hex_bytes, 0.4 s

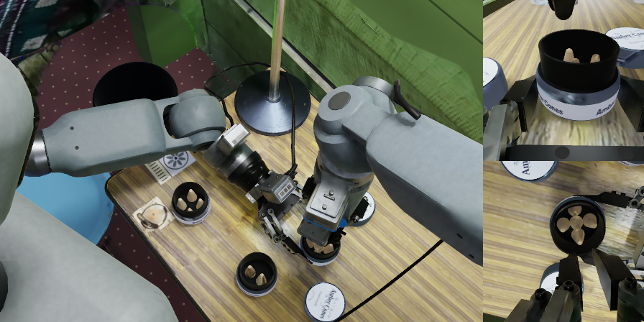R 133 880 332, 1 100 0, -89 1 46, 16. L 131 946 318, 70 27 -66, -69 1 -73, 62. Camera 960, 0 89 45, 100 0 0

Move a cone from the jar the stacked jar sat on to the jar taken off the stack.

8917D28B67FF7F7676D89800800800800800800755
